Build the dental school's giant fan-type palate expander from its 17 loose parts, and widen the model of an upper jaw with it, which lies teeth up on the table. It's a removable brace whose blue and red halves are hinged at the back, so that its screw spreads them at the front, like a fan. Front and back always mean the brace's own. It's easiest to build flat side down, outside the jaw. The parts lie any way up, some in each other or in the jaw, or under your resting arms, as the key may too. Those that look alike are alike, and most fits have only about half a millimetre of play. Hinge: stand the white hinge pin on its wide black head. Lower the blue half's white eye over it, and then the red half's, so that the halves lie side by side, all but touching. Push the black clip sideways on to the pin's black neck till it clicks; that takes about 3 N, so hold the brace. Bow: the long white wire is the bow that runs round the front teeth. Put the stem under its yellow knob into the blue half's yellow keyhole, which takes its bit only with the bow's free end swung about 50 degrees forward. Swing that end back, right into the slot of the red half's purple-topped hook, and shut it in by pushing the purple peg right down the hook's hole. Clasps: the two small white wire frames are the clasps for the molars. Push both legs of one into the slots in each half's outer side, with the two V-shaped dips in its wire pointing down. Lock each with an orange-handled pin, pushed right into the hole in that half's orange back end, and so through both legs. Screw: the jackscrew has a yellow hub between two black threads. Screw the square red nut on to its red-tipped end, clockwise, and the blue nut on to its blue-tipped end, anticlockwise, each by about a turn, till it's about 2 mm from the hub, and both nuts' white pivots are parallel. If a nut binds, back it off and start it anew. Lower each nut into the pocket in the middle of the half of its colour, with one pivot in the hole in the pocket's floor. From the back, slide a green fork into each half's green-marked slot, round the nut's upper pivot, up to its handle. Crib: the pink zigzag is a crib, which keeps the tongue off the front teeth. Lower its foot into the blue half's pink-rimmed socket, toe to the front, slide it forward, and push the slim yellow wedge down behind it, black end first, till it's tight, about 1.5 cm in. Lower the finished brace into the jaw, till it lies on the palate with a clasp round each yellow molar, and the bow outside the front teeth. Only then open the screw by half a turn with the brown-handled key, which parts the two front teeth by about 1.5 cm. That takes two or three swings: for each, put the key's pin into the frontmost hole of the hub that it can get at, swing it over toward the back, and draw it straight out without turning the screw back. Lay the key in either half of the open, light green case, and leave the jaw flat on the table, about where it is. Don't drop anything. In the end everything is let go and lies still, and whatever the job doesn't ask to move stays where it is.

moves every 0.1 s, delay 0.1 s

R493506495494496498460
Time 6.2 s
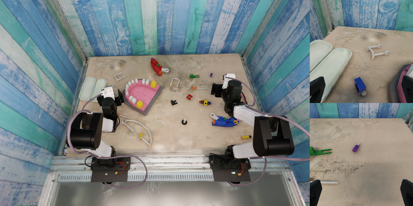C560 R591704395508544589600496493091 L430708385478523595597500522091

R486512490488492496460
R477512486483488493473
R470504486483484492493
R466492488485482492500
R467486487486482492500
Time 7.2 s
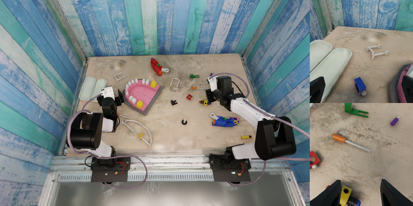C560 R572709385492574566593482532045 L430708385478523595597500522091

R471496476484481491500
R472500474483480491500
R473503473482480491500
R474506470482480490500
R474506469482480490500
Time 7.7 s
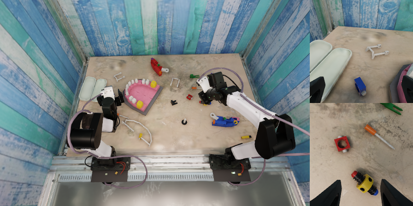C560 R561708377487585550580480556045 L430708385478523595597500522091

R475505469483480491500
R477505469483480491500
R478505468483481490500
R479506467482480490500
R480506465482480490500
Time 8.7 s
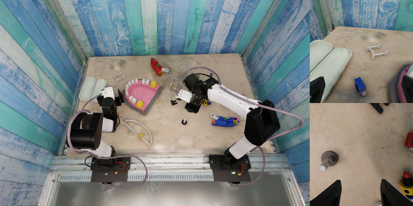C560 R542713358493599514541490591045 L430708385478523595597500522091

R496501477488490494500
R494500478489490494500
R495500480490491495500
R497499482491493495500
R497499483492494496500
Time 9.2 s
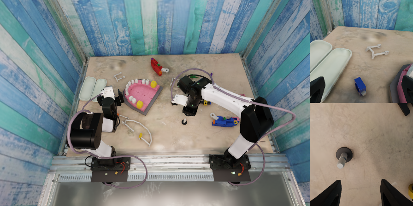C560 R540714354497600506531495595045 L430708385478523595597500522091

R496499485492494496500
R495499485492494496500
R496499487493495497500
R499498488494496497500
R502497489494497497500
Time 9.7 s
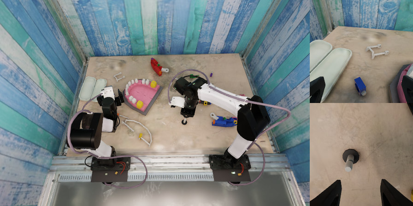C560 R537715352499600504527497596045 L430708385478523595597500522091

R502497489494498498500
R502497490494498498500
R502498490495498498500
R502498491495499498500
R502499492496499498500
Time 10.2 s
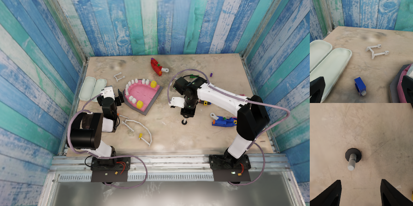C560 R537714351499600501525499597045 L430708385478523595597500522091

R502500495497500498500
R502500497
hold
hold
hold
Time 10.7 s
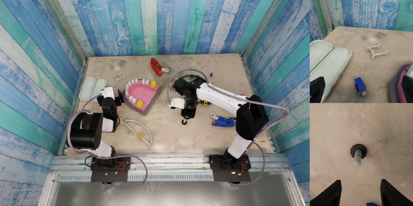C560 R538714349501600498525502597045 L430708385478523595597500522091

hold
R494504501503500502485
R489509502505501504485
R491516501505500503492
R495523502504501502500
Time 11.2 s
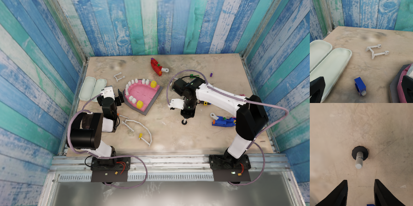C560 R536716348501600499523501597030 L430708385478523595597500522091

R498524503503502502500
R498523505503503502500
R497518506503503502500
R498517506503502502500
R498516505503502502500
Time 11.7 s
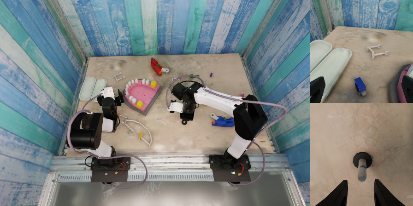C560 R536722348500600499522501597030 L430708385478523595597500522091

R499517504503502501500
R499515504502502501500
R500515504502502501500
R501515502
R502516501501502500500
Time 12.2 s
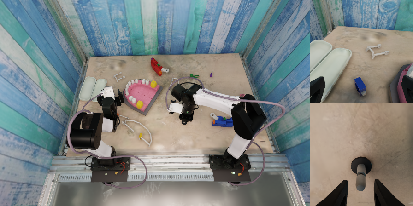C560 R536725348500600499522501597030 L430708385478523595597500522091

R502514502
R500511503
R501509502
R501508502
R501508502
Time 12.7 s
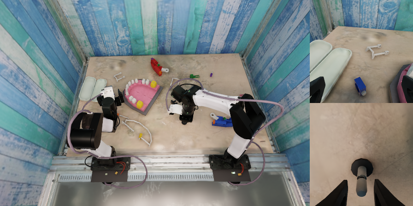C560 R537726347501600499522501597030 L430708385478523595597500522091

R501508502
R501506502
R500503503
R500501503
R500500502
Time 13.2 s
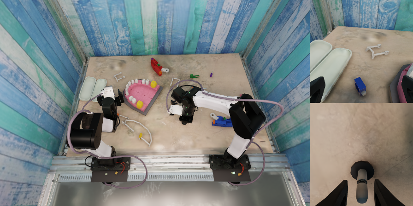C560 R536728348500600500523500597030 L430708385478523595597500522091

hold
hold
R502500500
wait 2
R501500500500500499492
R501500499500500499492
R501500499500500500484
